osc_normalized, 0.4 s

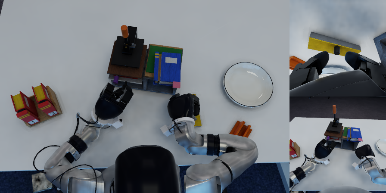R 256 -156 51, 25 -49 -83, 88 47 -1, 30, tips -13 65 129, -14 103 127, -49 43 59. L 321 60 91, 87 -44 -24, -12 -65 75, 19, tips 6 69 125, 8 96 132, 46 40 57. Camera 1 0 849, 36 -1 -93, -2 -100 0

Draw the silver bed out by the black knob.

[0.000, 0.000, 0.000, 0.000, 0.000, 0.000, 0.25, 0.000, 0.000, 0.000, 0.000, 0.000, 0.000, 0.000, 0.000, 0.000, -0.313, 0.050, 0.006, 0.000, 0.000, 0.000, 0.83, 0.000, 0.000, 0.000, 0.000, 0.000, 0.000, 0.000, 0.000, 0.000]
